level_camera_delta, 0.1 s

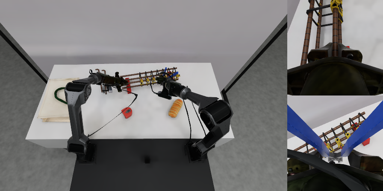R 139 777 575, -10 66 75, 93 32 -16, 51. L -117 894 628, 66 68 32, 19 26 -95, 12. Camera 1003, 1 86 51, 100 -1 0

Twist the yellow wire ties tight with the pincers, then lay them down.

R519488512507505501496 L500500500500500500488
